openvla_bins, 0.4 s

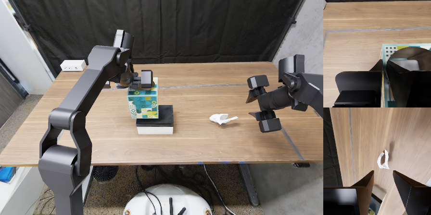R 328 0 609, -11 19 98, 16 97 -17, 36. L -124 -89 648, 0 13 99, 100 -1 0, 4. Camera 637, -2 -69 -73

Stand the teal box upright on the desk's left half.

128 128 128 128 128 128 108 57 133 125 128 128 128 0
